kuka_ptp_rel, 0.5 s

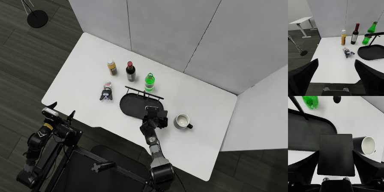R joints 42 95 -53 -35 43 44, 309 -152 122, 45 -10 -89, 28 -93 25, 89. L joints -2 1 -29 6 60 0, 115 321 275, 88 6 -48, 2 -100 -10, 101. Camera 72 -171 1379, 25 12 -96, 43 -90 0

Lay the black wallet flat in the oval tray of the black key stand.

R: PTP_REL {A1 12.71, A2 14.96, A3 -6.53, A4 -25.17, A5 -6.35, A6 44.67}
R: GRIP(78.7)
